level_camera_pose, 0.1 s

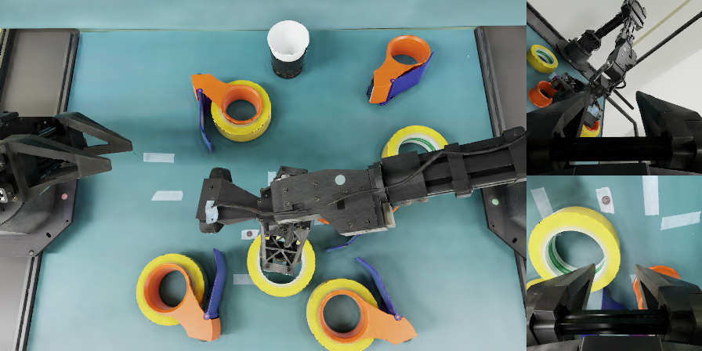R 15 603 83, 0 100 -1, 17 1 99, 44. L -181 360 130, 100 0 -1, -1 -77 -63, 51. Camera 679, -4 96 28, 100 4 0
R504651271500600499517501599044 L455590283600500499499423437051

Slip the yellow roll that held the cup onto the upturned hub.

R503650271499600499517501599044 L455590282600500498499423436050
